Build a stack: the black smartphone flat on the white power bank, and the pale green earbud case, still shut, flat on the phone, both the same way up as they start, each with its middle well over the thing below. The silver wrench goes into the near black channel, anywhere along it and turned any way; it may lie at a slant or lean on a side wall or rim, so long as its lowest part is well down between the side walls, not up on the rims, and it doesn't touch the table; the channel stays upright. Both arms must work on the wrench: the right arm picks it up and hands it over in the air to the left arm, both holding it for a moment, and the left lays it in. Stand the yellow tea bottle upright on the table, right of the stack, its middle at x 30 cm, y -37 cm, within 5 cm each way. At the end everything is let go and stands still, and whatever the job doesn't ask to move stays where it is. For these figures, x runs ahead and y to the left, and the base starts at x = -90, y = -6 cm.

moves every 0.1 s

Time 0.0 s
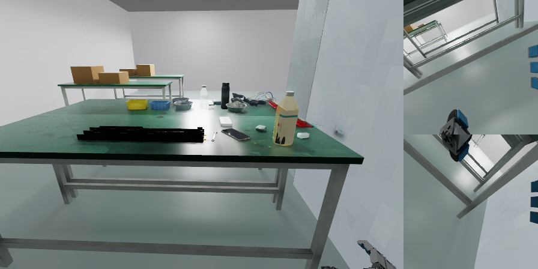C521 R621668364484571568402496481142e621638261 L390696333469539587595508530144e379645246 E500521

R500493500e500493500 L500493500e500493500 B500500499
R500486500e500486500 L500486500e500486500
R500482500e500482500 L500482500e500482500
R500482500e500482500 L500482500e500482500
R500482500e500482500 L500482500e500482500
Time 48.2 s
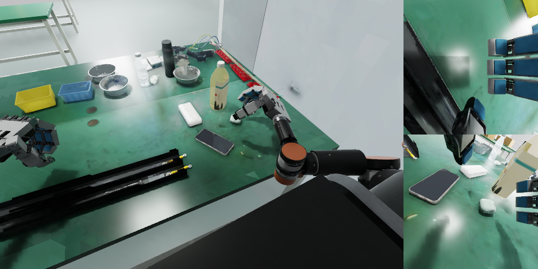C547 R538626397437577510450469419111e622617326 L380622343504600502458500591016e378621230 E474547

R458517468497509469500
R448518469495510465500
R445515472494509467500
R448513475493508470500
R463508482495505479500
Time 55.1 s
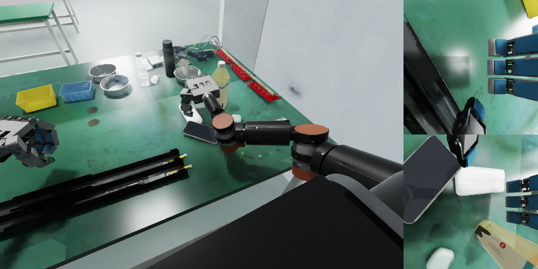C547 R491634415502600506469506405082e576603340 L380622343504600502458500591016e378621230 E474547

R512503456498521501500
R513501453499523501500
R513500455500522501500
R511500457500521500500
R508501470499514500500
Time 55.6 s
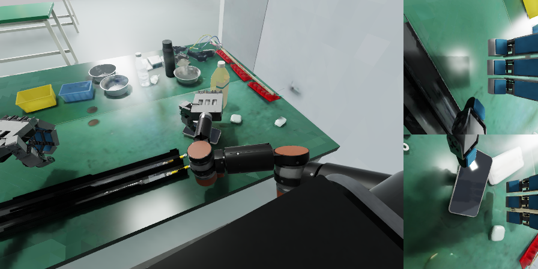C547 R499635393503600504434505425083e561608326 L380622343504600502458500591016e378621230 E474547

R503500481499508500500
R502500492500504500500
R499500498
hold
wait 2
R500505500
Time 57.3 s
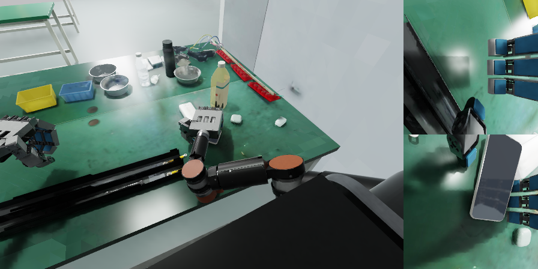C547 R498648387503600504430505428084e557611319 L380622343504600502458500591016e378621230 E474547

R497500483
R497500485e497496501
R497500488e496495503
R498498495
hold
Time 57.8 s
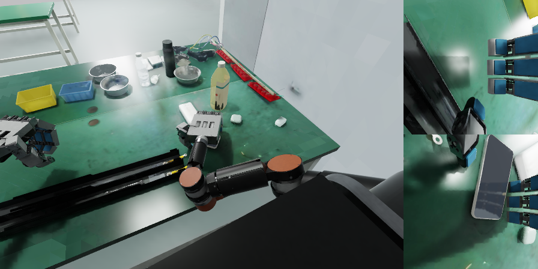C547 R497648381503600504430505428085e556610319 L380622343504600502458500591016e378621230 E474547

hold
hold
R500501501
R500501503
R501501504
R501501505
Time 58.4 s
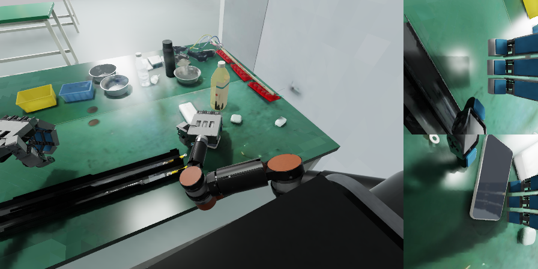C547 R497649383503600504430504428085e556610319 L380622343504600502458500591016e378621230 E474547

R500501505500499500500
R500501505e503496509
R501501505e502495509
R501500505
R501500502
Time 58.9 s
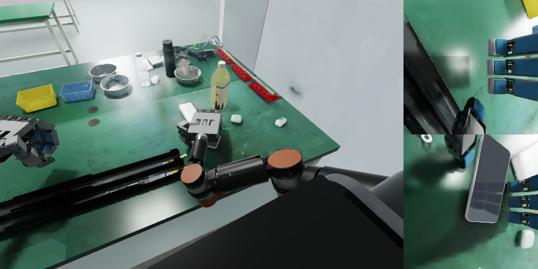C547 R497649384502600504431504428085e557608322 L380622343504600502458500591016e378621230 E474547

hold
R500500500
hold
hold
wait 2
R500501500501500500494
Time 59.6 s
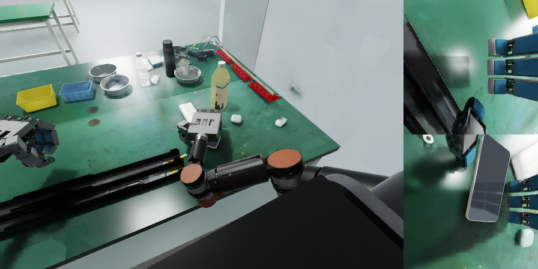C547 R497648384503600504431505428082e557608322 L380622343504600502458500591016e378621230 E474547

R500501500501500501494
hold
hold
hold
hold
R500500500500500500479
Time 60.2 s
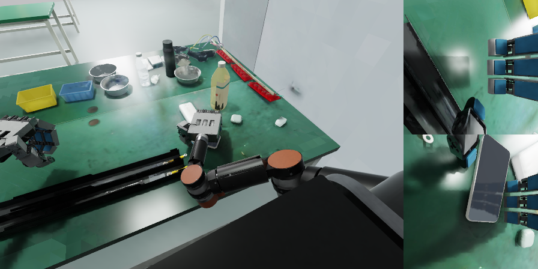C547 R497649384502600504431505428070e557609321 L380622343504600502458500591016e378621230 E474547

R500500500500500500479
hold
hold
hold
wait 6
R500501500500500500523
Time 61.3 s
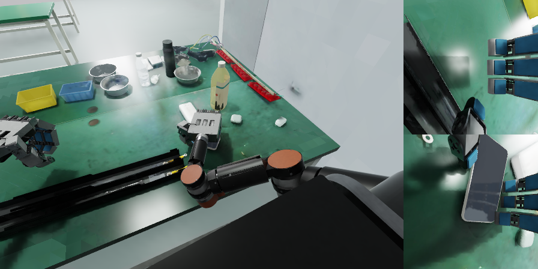C547 R497648384502600505431505428063e557609321 L380622343504600502458500591016e378621230 E474547

R500501500500500500523
R500500500500500500508
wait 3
R500500500
R500501500
R500501500499500500500
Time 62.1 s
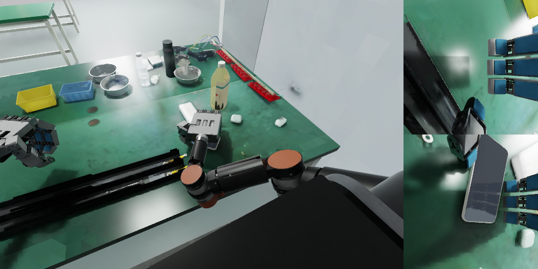C547 R497649384502600504431504428073e557609321 L380622343504600502458500591016e378621230 E474547

hold
hold
hold
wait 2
R500501500499500500482
R500501500499500500482
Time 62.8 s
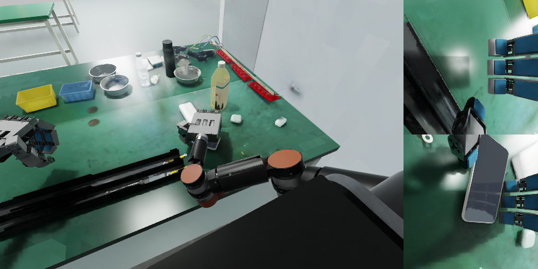C547 R497649384502600503431504428062e557609322 L380622343504600502458500591016e378621230 E474547

hold
R500500500500500500505
hold
hold
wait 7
R500494500
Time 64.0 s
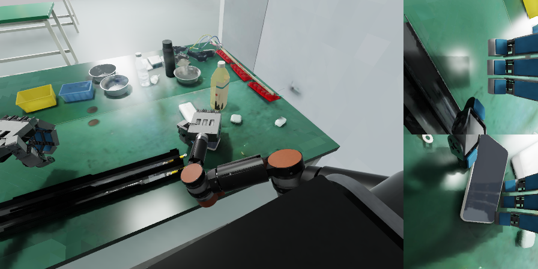C547 R497648384502600503431504428060e557608322 L380622343504600502458500591016e378621230 E474547

R500489500
R500482500
R500476500
R499480501
R499485501
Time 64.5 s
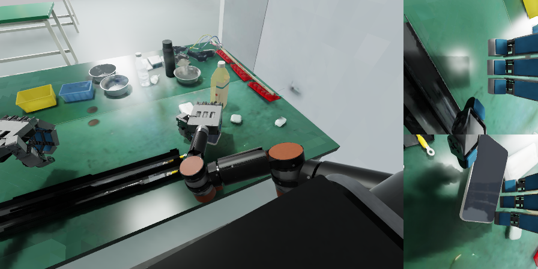C547 R497639384502600503431504428060e557605326 L380622343504600502458500591016e378621230 E474547

R499492500
R499498500
hold
hold
R497499507500497500500
R495499513500495500500
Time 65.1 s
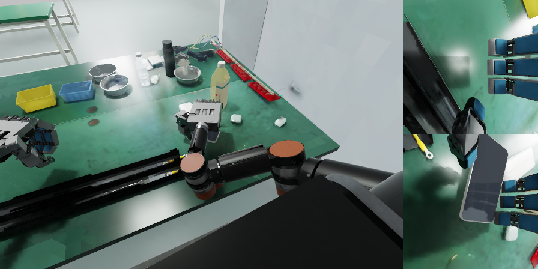C547 R496638386502600503433504426060e559604328 L380622343504600502458500591016e378621230 E474547

R492497524501491500500
R488497532501487500500
R489497535500487500500
R490497536500487500500
R491497537501486500500
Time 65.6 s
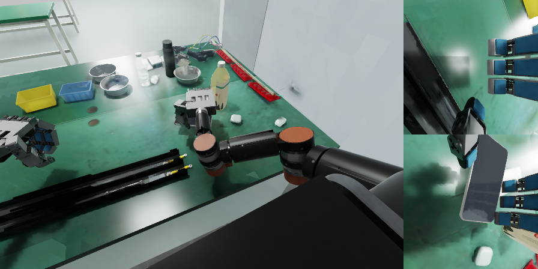C547 R489637403501600504454504411060e567601337 L380622343504600502458500591016e378621230 E474547

R492498538501485500500e520498513
R495499538501485500500e520499511
R497502537500486500500
R499507532500488499500
R500513526501491499500
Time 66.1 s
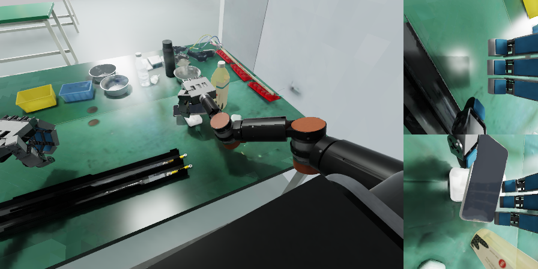C547 R486639421500600504479504402060e575599343 L380622343504600502458500591016e378621230 E474547

R501514514501496500500e499506496
R502513504e497510492
R500509499
R500502500
hold
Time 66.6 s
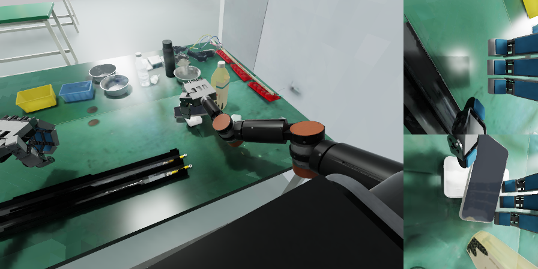C547 R486643423500600505480505402059e575601342 L380622343504600502458500591016e378621230 E474547

hold
R500500500500500500531
R500500500500500500531
R500500500500500500513
hold
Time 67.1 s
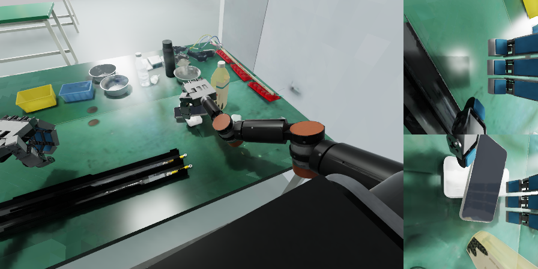C547 R486643423500600505480505402082e575601342 L380622343504600502458500591016e378621230 E474547

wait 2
R500493498
R499486496
R507479486
R515476476500501500500
R526486461499503501500e531523493
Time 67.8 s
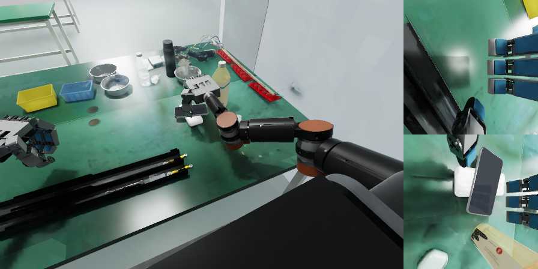C547 R491634415501600506479506402083e583602343 L380622343504600502458500591016e378621230 E474547

R533497448500504501500e533533484
R539502446500504502500
R542502449500504501500
R552503474500505501500
R559504497500505501500
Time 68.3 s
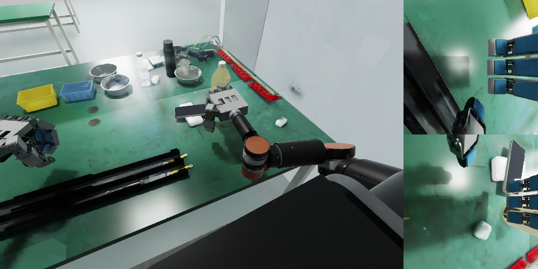C547 R515634394499600507471506405084e603614336 L380622343504600502458500591016e378621230 E474547

R558504523501505500500
R553504540501504500500
R547503542501504499500
R541502538501504499500
R528501526501503500500
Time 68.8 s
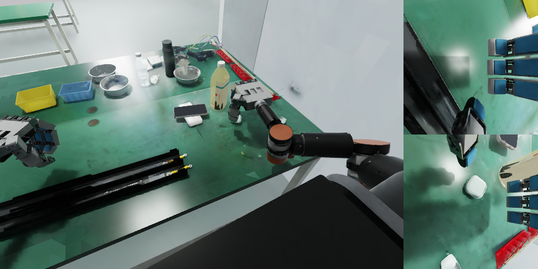C547 R539635412499600508464508407085e622611336 L380622343504600502458500591016e378621230 E474547

R518501516
R508500507
R502500502
hold
hold
R499504500500500500482
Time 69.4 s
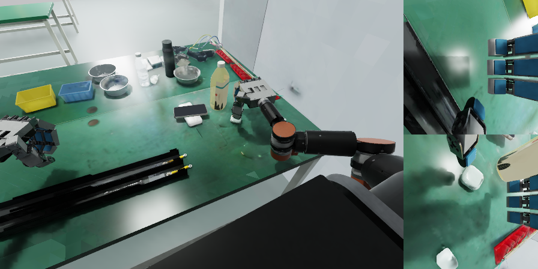C547 R542636415499600509463508407075e624610336 L380622343504600502458500591016e378621230 E474547

R499509499500499500482
R497518499500498500500
R497523499500497500500
R498522499
R499519500
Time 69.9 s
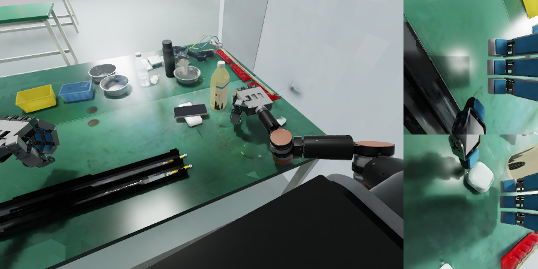C547 R540645415499600509467508406064e624611334 L380622343504600502458500591016e378621230 E474547

R499514499
R500510499
R500505500
hold
hold
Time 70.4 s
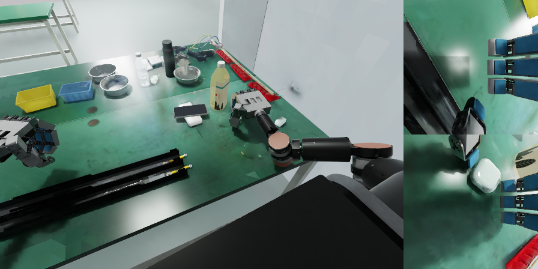C547 R540649415499600509467508406064e624612334 L380622343504600502458500591016e378621230 E474547

hold
R500500500500499500467
R500500500500499500467
hold
hold
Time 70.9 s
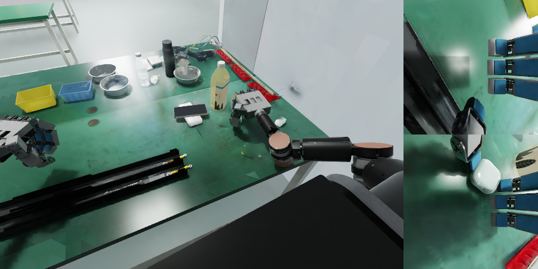C547 R540649415499600509467508406035e624612334 L380622343504600502458500591016e378621230 E474547

hold
hold
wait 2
R500495500
R500490500
R500481500
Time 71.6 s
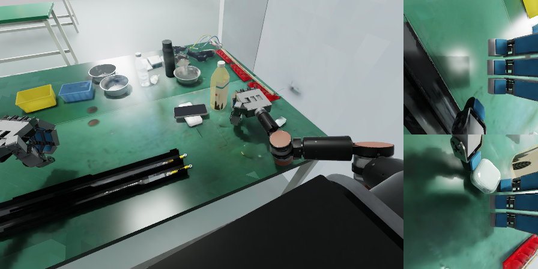C547 R540646414499600509468508406034e624611334 L380622343504600502458500591016e378621230 E474547

R500473500
R499478500
R499486500
R500494500
R500498501
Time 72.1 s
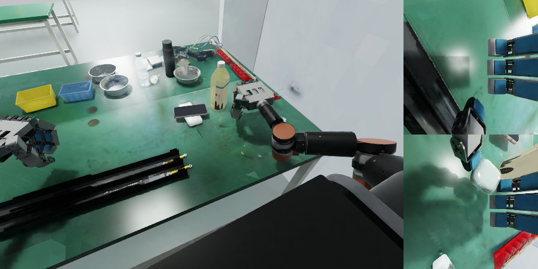C547 R540638414499600509467508406034e625610336 L380622343504600502458500591016e378621230 E474547

hold
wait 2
R493499497500499499500
R486499494
R469498487500497500500
R454496481500495501500
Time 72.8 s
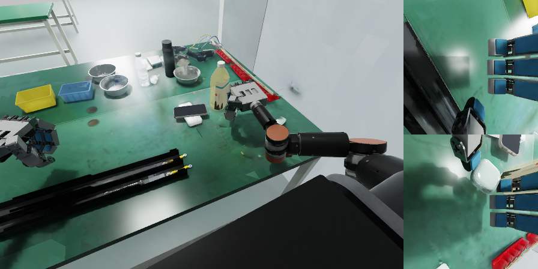C547 R530637411499600509471508405034e618610337 L380622343504600502458500591016e378621230 E474547

R443495477500493501500
R437495477500493500500
R435495492500492500500
R434495507500491500500
R447496531501491500500
